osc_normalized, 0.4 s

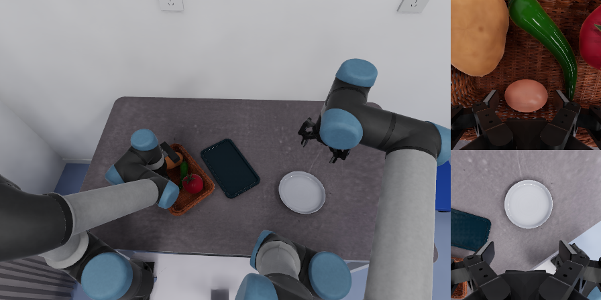R 323 -302 324, -5 0 -100, -65 -76 3, 85. L 371 233 44, 0 0 -100, -74 -67 0, 74. Camera -86 -33 967, 55 1 -84, 0 -100 -2

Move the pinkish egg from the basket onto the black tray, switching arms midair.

[0.000, 0.000, 0.000, 0.000, 0.000, 0.000, -1.00, 0.000, 0.000, -0.002, -0.001, -0.001, -0.010, 0.71]
